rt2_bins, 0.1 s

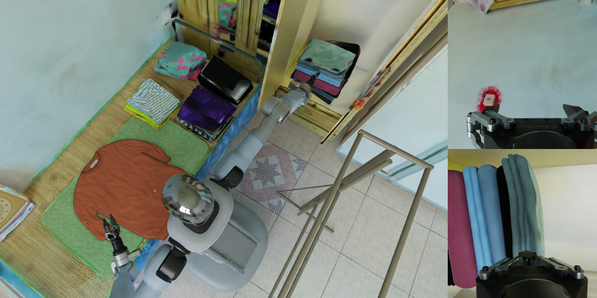R -91 -1116 300, -9 -97 -23, -2 -23 97, 0. L 414 232 305, 75 -54 38, 31 -22 -93, 102. Camera -170 87 1613, 21 -32 -92, -84 -54 0

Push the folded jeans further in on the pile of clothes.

0 128 122 128 128 128 128 255 128 128 128 128 128 128 0
